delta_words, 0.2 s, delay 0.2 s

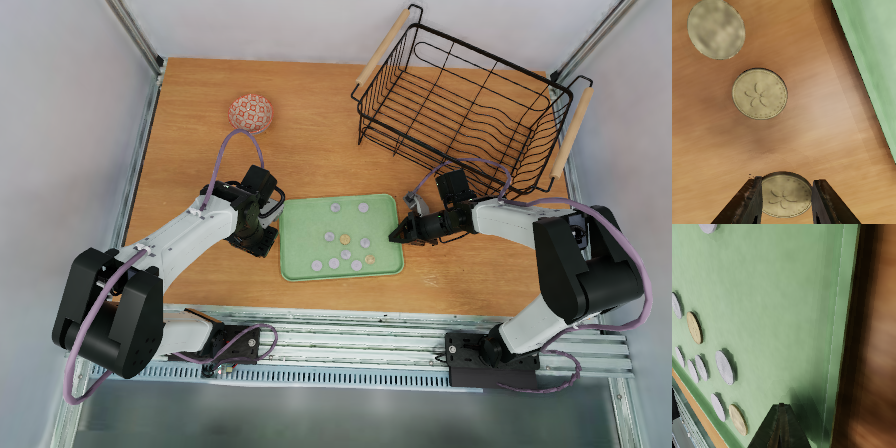R 150 809 229, -74 67 -7, 67 74 5, 0. L -171 781 200, -2 100 -4, 91 0 -41, 24. Camera 823, 1 95 31, 100 -1 0

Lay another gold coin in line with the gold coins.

R right 6 down 9 cw 1 tipright 3 L right 4 down 23 away 5 tipaway 2 cw 2 tipright 1 close 11
